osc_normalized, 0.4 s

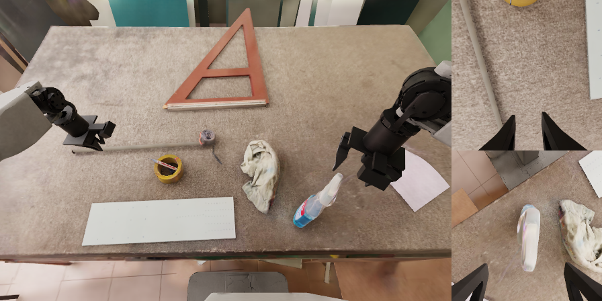R 363 -220 339, -23 14 -96, 52 85 0, 71. L 531 466 179, -2 -16 -99, -99 11 0, 24. Base. Head 0 61. Camera 162 61 796, 49 0 -87, 0 -100 0

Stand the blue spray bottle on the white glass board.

[-0.010, 0.023, -0.085, -0.009, 0.003, 0.009, -0.59, 0.005, 0.587, 0.096, -0.126, -0.012, 0.151, 0.45, 0.000, 0.000, 0.004, 0.000, 0.000]
